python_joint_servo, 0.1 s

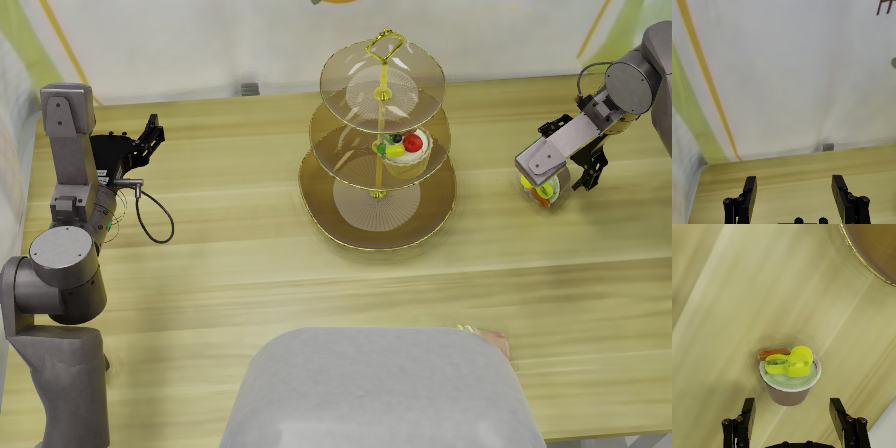R joints 76 41 -79 -47 -13 -28 69, 592 -345 81, 21 11 -97, 83 51 24, 70. L joints -11 10 0 -116 -11 52 -3, 577 241 242, 95 -12 -28, -12 -99 2, 70. Camera -79 27 1047, 52 -4 -85, -7 -100 0
right.servo_j([1.327, 0.711, -1.380, -0.818, -0.234, -0.482, 1.204])
right.gripper.move(0.070)
left.servo_j([-0.185, 0.176, -0.002, -2.018, -0.187, 0.915, -0.051])
left.gripper.move(0.070)

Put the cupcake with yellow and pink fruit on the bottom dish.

right.servo_j([1.301, 0.638, -1.399, -0.710, -0.260, -0.513, 1.157])
